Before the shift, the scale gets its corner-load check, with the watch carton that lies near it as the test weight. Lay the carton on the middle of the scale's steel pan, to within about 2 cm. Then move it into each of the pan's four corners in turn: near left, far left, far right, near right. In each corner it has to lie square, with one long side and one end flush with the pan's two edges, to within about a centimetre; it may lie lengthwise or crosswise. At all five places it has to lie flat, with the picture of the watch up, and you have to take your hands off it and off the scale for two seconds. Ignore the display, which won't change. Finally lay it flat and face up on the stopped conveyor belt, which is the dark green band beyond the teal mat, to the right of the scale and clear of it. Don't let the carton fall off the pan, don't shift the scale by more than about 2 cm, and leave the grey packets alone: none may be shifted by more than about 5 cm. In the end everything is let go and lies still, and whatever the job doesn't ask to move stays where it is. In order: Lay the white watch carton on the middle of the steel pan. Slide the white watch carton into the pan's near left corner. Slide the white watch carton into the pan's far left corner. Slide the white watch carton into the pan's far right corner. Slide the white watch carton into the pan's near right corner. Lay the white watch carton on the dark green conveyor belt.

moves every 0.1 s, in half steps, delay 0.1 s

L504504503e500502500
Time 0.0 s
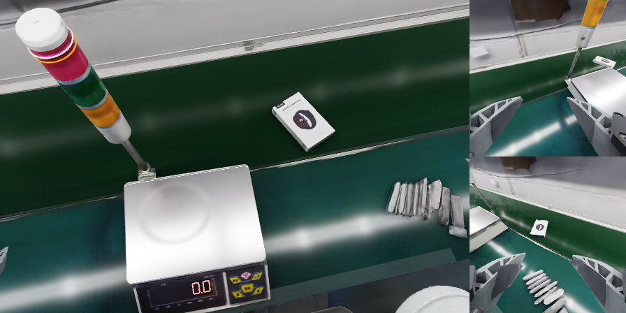C565 R618633316445559559574502567080e621612210 L397631270514557581598502481079e433627161

L513518510500504498500e504506503
L529536519499508496500e505514507
L544550529499510492500e508520511
L563558540502514490500e512526514
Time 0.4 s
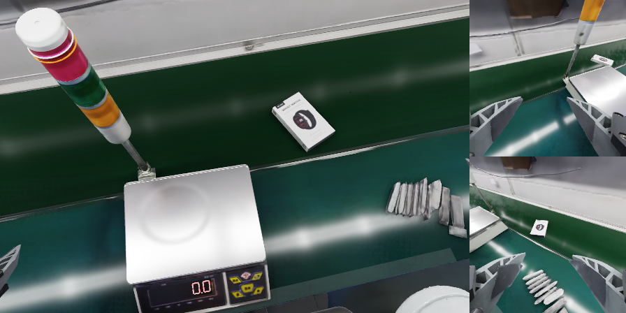C565 R618633316445559559574502567080e621612210 L402637273519557580597499477079e434629163

L582564547502516488500e515530519
L601564552504520488500e517532521
L619558555506524489500e519534523
L633550555506526487500e518534527
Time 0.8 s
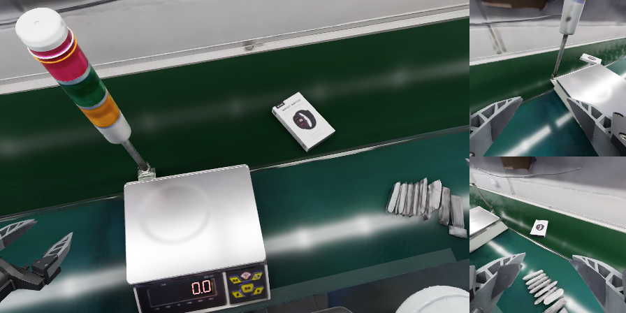C565 R618633316445559559574502567080e621612210 L421650283533554577593493465079e437635166

L645538555510526485500e520534527
L652524552512528486500e522534528
L653510544512528486500e520532529
L648496539516526488500e520528529
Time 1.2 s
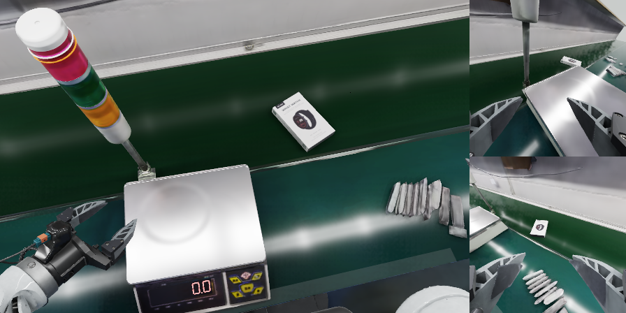C565 R618633316445559559574502567080e621612210 L450656293552545573584488448079e441641172

L637488529516524488500e518524525
L622482521514522490500e517522523
L603478516511518492500e513518520
L577478510511512494500e510512514
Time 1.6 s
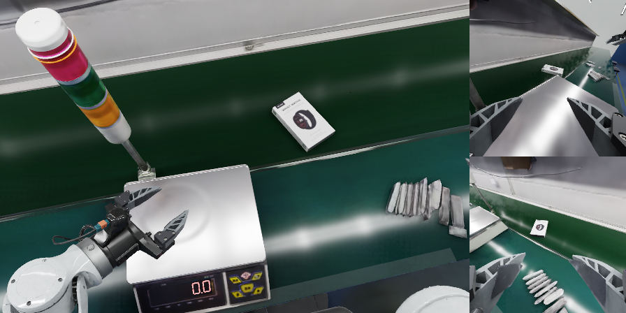C565 R618633316445559559574502567080e621612210 L474654298565534568575488435079e444646176

L546486505507508495500e507506507
L520494501e503504505
L504498501
hold
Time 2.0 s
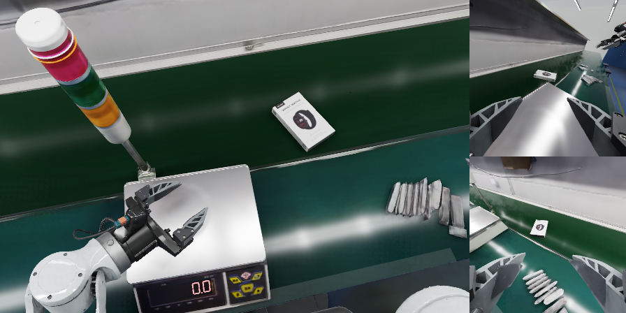C565 R618633316445559559574502567080e621613210 L480652298568531567572488432079e445647178

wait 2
R500502502e500502502
R497508506502498500500e499504504
R492516513e500510510
R486522522504496501500e500516516
R481528529506492501500e500520524
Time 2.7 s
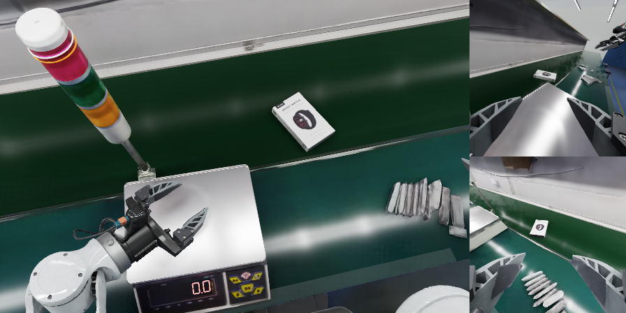C565 R617635318444558559573501569080e621615212 L480652298568531567572488432079e445647178

R476534535506490503500e499522530
R469538542508490501500e499526534
R462542549510488502500e498528540
R454544552510484502500e497528546
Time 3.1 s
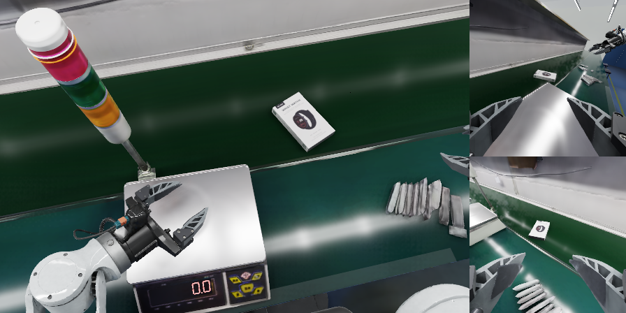C565 R611643326439555557567497574080e620619218 L480652298568531567572488432079e445647178

R449544557510484500500e498526550
R440542562512482498500e496526554
R434542563515480496500e495524558
R427538564515478494500e494520562
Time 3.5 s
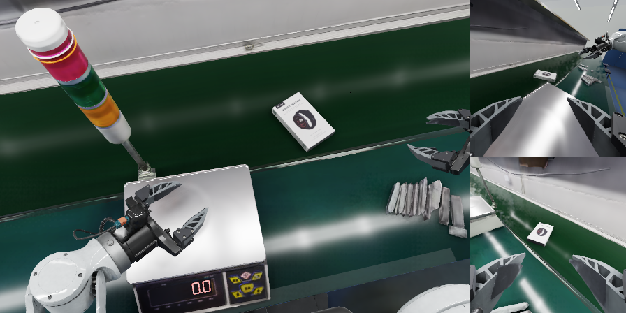C565 R600653338433551554557489581080e620624229 L480652298568531567572488432079e445647178

R424536561515478494500e494516564
R420530560517476493500e492512566
R420528558518474491500e492506568
R422524557518474489500e491500569
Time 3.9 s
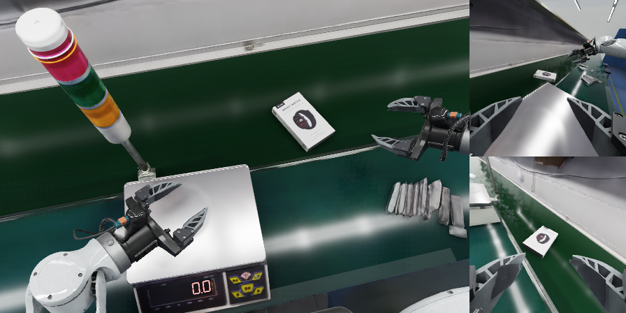C565 R584660350427549548541476588080e618626241 L480652298568531567572488432079e445647178

R427520553518474487500e492496568
R430516548521474485500e492490564
R437514543521474485500e492486562
R446514538521474483500e493480560
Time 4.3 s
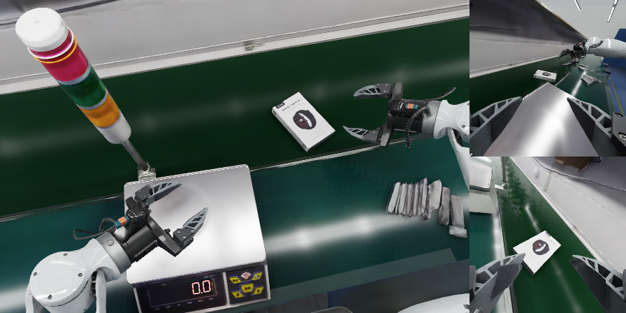C565 R570665359424551541521460589080e617625254 L480652298568531567572488432079e445647178

R454510535521474483500e493476558
R465508531519474481500e494472554
R475508529519476481500e495470548
R486504526517478480500e498468542
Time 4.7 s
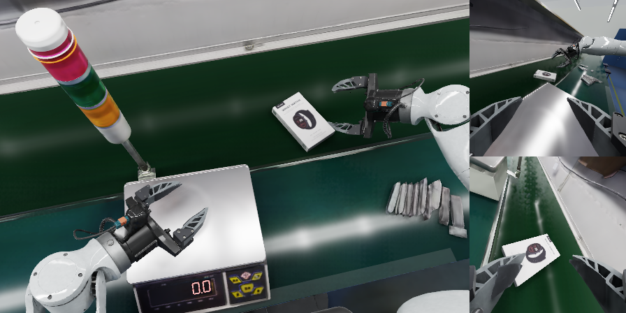C565 R562668365424555534499446584080e616620264 L480652298568531567572488432079e445647178

R495504519515480480500e498468538
R503500519517480482500e499468532
R512502516515482484500e500468528
R518502513513484484500e500468524
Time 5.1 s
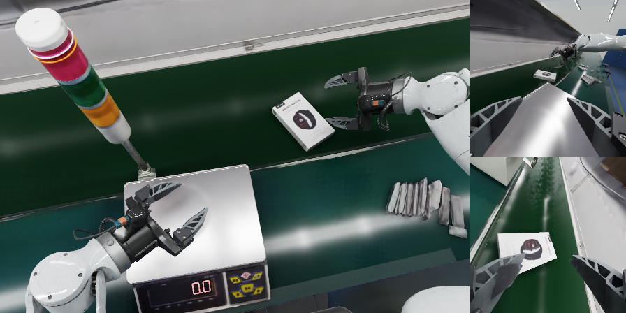C565 R561669368426561529480439576080e615614271 L480652298568531567572488432079e445647178

R522500512511486483500e501470520
R525500510508488485500e501472518
R525498508508488487500e500474514
R526498504508490489500e502478510
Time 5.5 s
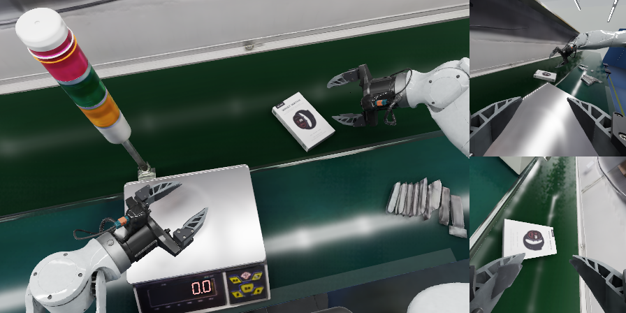C565 R566670369430567526466437570080e615609274 L480652298568531567572488432079e445647178

R526496504505494491500e503482507
R522498503503494492500e501486506
R516498502503496494500e499490506
R510498504e502492502
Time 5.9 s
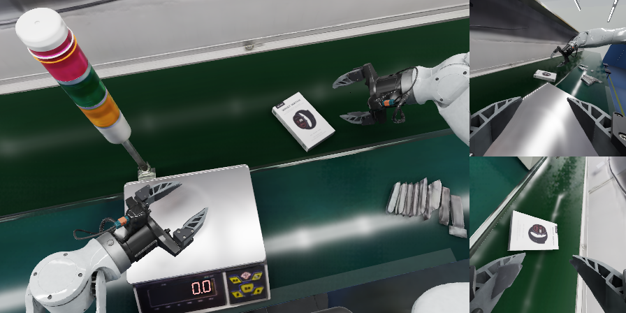C565 R570669369432569525460437566080e615606275 L480652298568531567572488432079e445647178

R504498501e500496500
hold
hold
hold
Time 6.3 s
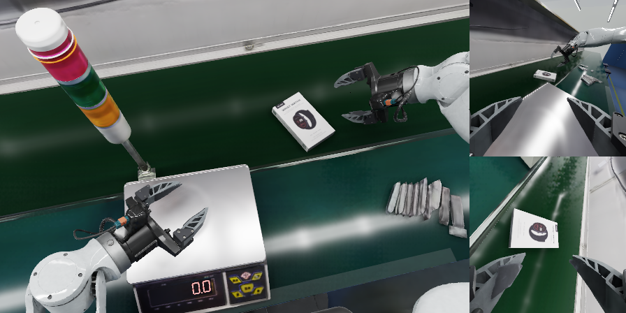C565 R570669370433570525459437566080e616605276 L480652298568531567572488432079e445647178

hold
L503498505e499502504
L512492516503500496500e498508514
L525484532504500488500e497516530
L542476545505502483500e495524546
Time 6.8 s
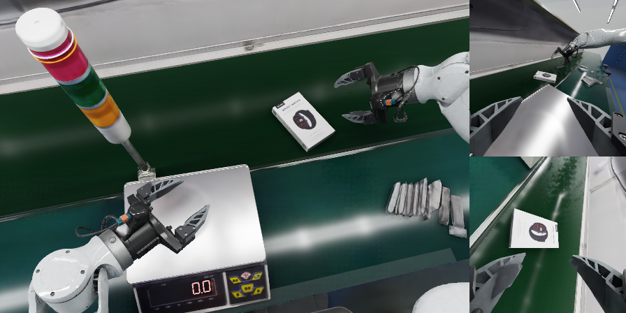C565 R570669370433570525459437566080e616605276 L482651302569527567572487432079e445649182

L556470555505506481500e492528562
L569464561503508480500e490530577
L583462565503510480500e488528589
L599462564501514482500e486524601
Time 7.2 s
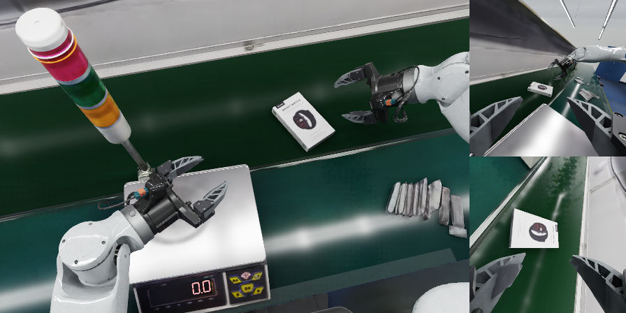C565 R570669370433570525459437566080e616605276 L495644314574515565567479429079e443654196

L612468560496518485500e485516611
L621472553495520491500e484508619
L625486544494520499500e483496623
L624502535493522509500e483484625
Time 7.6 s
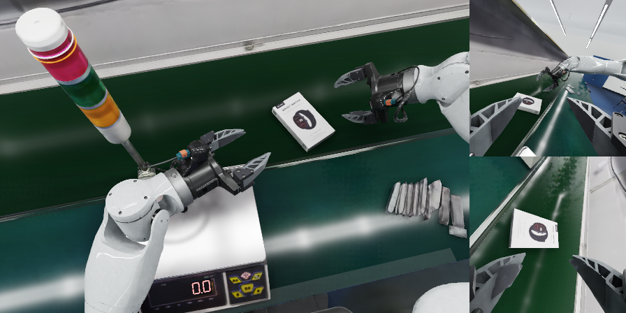C565 R570669370433570525459437566080e616605276 L518639325583511555556471422079e440655218

L617520526491522519500e483474625
L604538524490518525500e481462623
L584556521491514533500e482452615
L559572521494510540500e483444607
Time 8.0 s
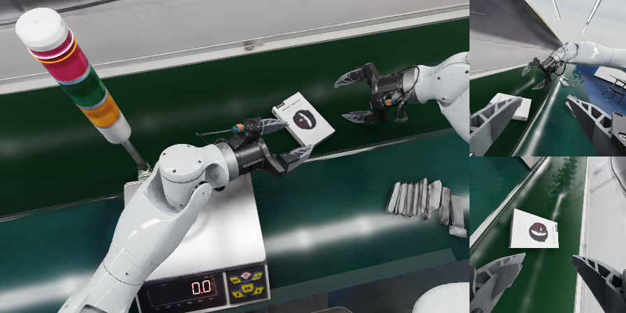C565 R570669370433570525459437566080e616605276 L539646331585529544551473418079e437649241

L534576526496506542500e485438595
L507582531497502546500e487436585
L484576538501500545500e489434573
L467568541502496541500e489438561
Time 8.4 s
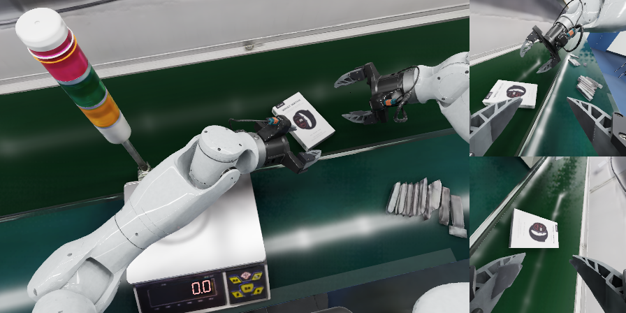C565 R570669370433570525459437566080e616605276 L542662337574554541555487418079e434637258

L455558544502494539500e492444549
L454544537503494533500e494454538
L463528531505496523500e496464526
L475518518502498514500e498478516
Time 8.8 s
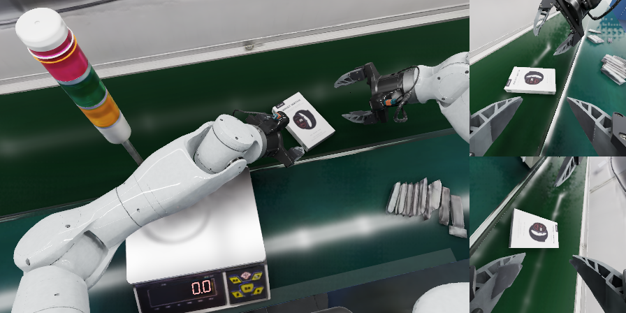C565 R570669370433570525459437566080e616605276 L534671344558567545560501420079e433628266

L489508508501498506500e499490506
hold
hold
hold
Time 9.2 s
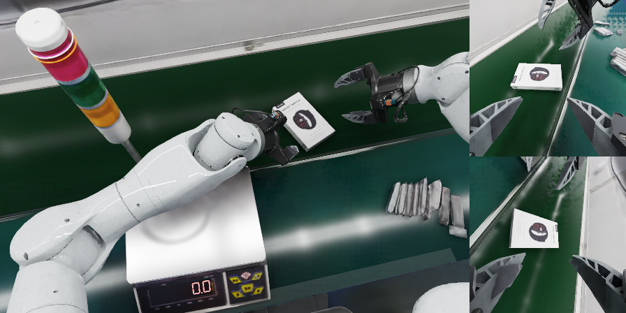C565 R570669370433570525459437566080e616605276 L533672345556569546561503421079e433626268

hold
R497510506499500496460 L503506507498500502500
R492520511495500491460 L506514515495502503500
R485522516496500489460 L503520521493502505500
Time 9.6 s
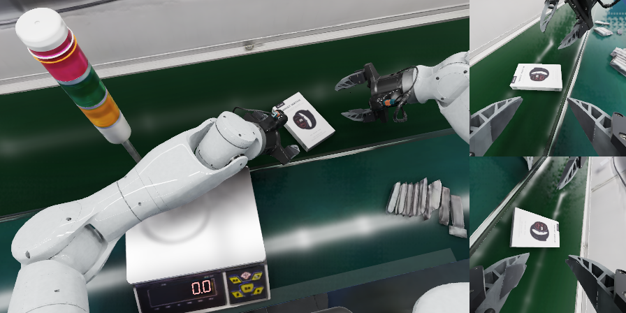C565 R570671370435572524457439567048e614606277 L534673346556570544560502420079e434625269

R487520516495500491460 L501522522495500505500
R493512509497500495465 L500514514e509478518
R493512509499502494481 L500514512497500504500e507476517
R492516511497502491500 L497514518497502506500
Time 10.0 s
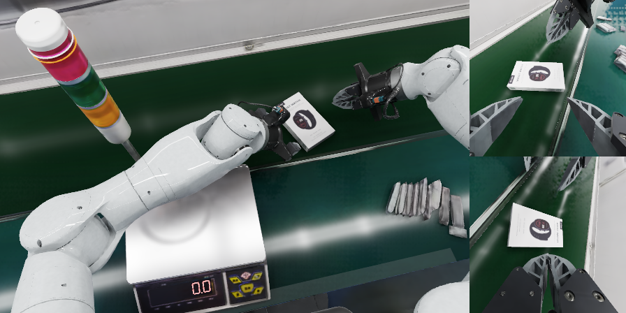C565 R569675373440576523455443569000e611608280 L534676349554573542560502420079e437622272

R486514510497500495500 L500514514
R491512509497500495500 L500512514497500504500
R496512510497500493500 L502514512
R493512509497500493500 L500510512497500504500
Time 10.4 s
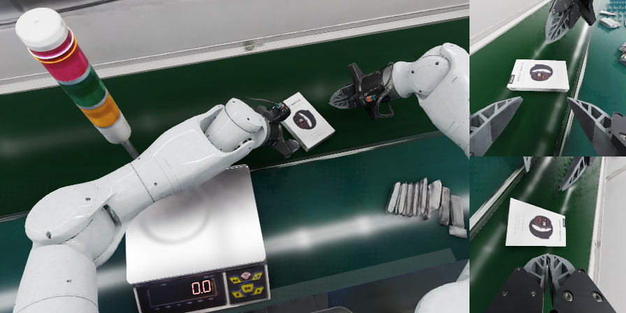C565 R567677374443579521452447570000e609609282 L535679352554574540559501419079e440620275

R493510507 L498510510e512482514
R495508507499500496500 L500508510497500504500e510480514
R497508508 L498510512
R495508507499500496500 L499508508
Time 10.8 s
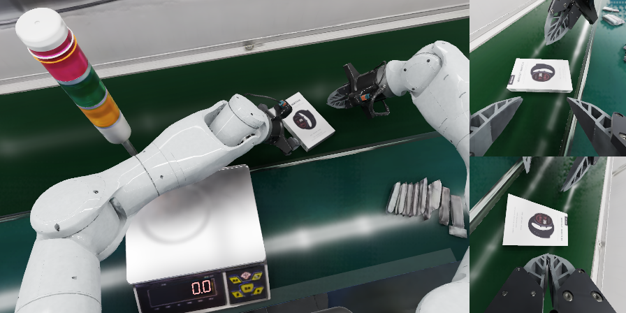C565 R566679375445581521451449570000e607609284 L536680354552576539559501419079e442617277

R495508505 L499510508498500502500
R495506505499502496500 L499508508
R497506504 L499506508500500502500
R496504501 L499504506
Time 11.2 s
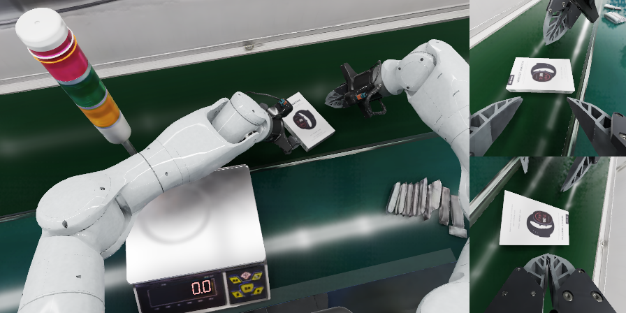C565 R566681376447582521451450571000e605610286 L536682355552577538559500419079e444617278

R495504503498500498500 L501504504498500502500e507486507
R495506503 L499504506e507484509
R495506505499500496500 L497504508
R497506504 L499506506500502502500
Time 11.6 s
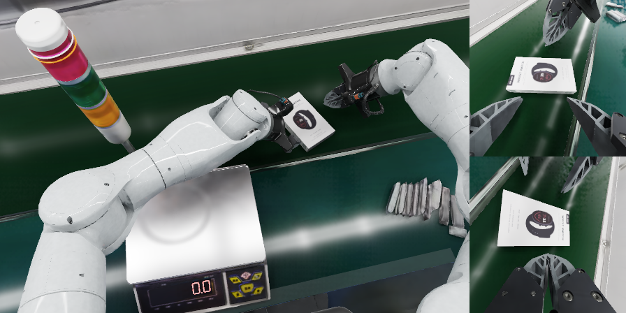C565 R565682377449583520450452572000e604610286 L536682356551578537559500419079e446615279

R495504505 L501506504
R499506504498500498500 L499504506
R497506504 L499506506498500502500
R495504503498500498500 L499506506
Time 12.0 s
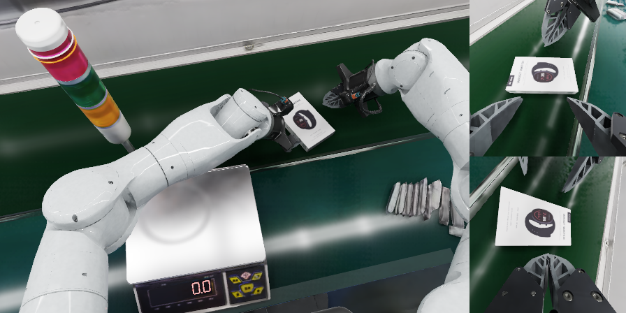C565 R564683377450584519449453572000e603610287 L536683357551578536558499418079e447614279

R497504504499500496500 L499504506
R497502504 L497504504
hold
hold
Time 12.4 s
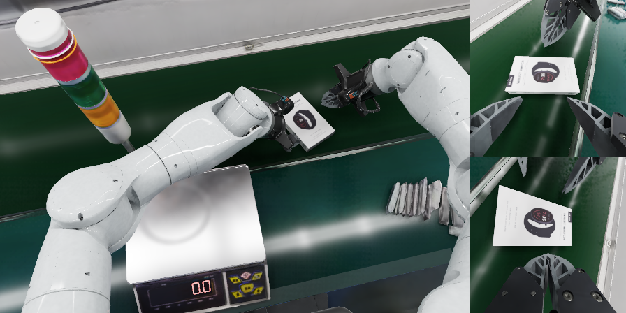C565 R564683378451585519449454572000e602610288 L536684357551578535558499418079e449614280

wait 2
R498510500 L500510502
R498520498 L502518502
R496524497 L502524500
R497526495 L502528500
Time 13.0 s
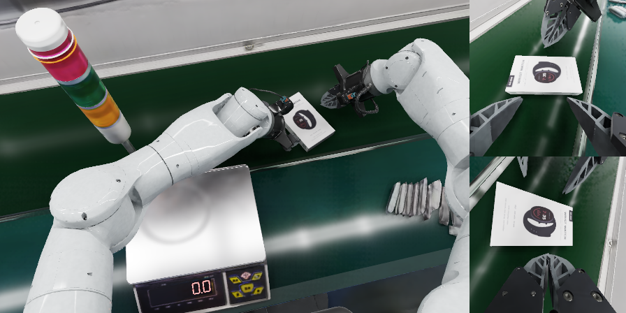C565 R564686378451585519449454573000e601611289 L537686358551578536558500418079e450615280

R495526493 L504526501
R495526493 L504526501
R491524491 L508524503
R487522490 L509522505
